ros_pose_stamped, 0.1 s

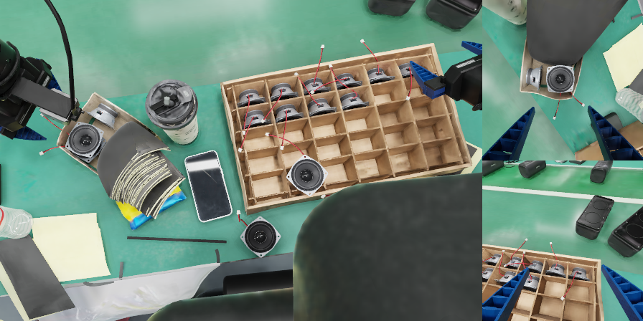R 431 -312 226, 75 23 -62, 29 -96 -1, 101. L 394 390 190, -9 -12 -99, -90 43 3, 74. Camera 122 70 873, 23 -2 -97, -9 -100 0
right_pose: {position: {x: 0.4305, y: -0.3120, z: 0.2259}, orientation: {x: -0.890, y: -0.131, z: -0.432, w: 0.068}}
right_gripper: {position: 0.1010}
left_pose: {position: {x: 0.3944, y: 0.3901, z: 0.1899}, orientation: {x: 0.534, y: -0.842, z: 0.026, w: 0.072}}
left_gripper: {position: 0.0736}

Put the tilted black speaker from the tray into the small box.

left_pose: {position: {x: 0.3964, y: 0.3883, z: 0.1912}, orientation: {x: 0.534, y: -0.842, z: 0.030, w: 0.072}}
left_gripper: {position: 0.0735}
